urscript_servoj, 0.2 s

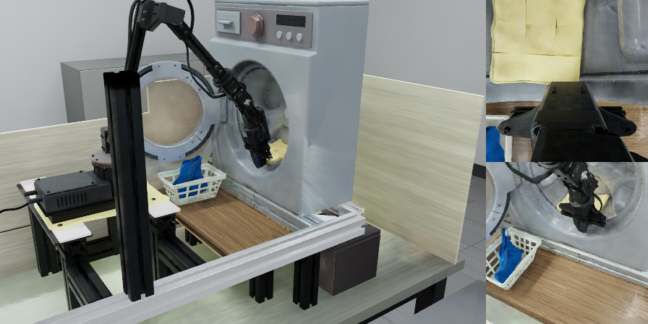R joints -4 17 31 7 23 -9, 341 -15 115, 32 0 -95, -1 -100 0, 0. Camera -299 -882 497, 53 78 -33, 83 -56 0
servoj([-0.0622, 0.2934, 0.5369, 0.1143, 0.4043, -0.1528])
rq_move(255)

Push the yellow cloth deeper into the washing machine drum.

servoj([-0.0581, 0.2853, 0.5352, 0.1155, 0.4196, -0.1528])
